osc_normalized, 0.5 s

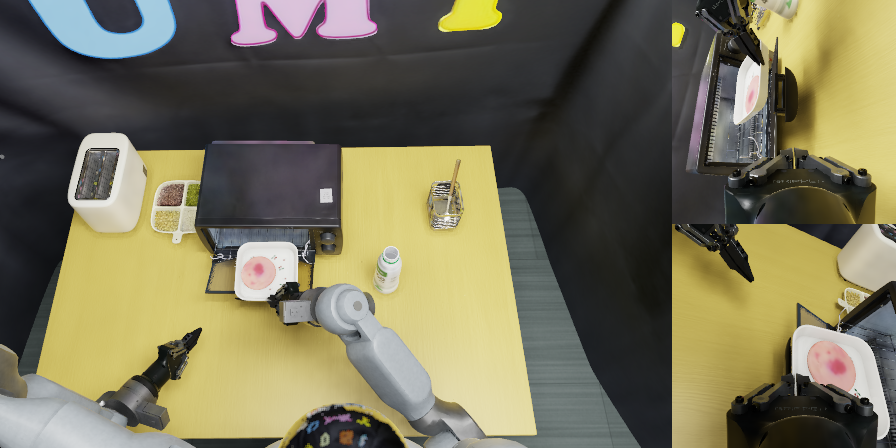R 403 166 136, 33 58 -75, 92 0 40, 4. L 338 325 115, 78 -43 -46, -51 0 -86, 3. Camera 14 -1 1319, 44 1 -90, -1 -100 -1

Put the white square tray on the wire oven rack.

[0.380, 0.028, -0.041, 0.000, -0.003, -0.002, 1.00, 0.000, 0.000, 0.000, 0.000, 0.000, 0.000, 0.93]
